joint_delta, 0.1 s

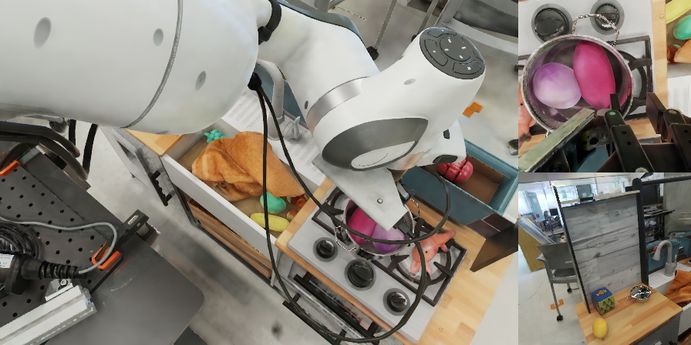R joints -28 60 -1 -70 4 131 -26, 647 -361 144, -1 2 -100, 10 100 2, 31. Camera 323 -401 766, 34 29 -90, 65 -76 0

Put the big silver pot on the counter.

R506552497549499514509499
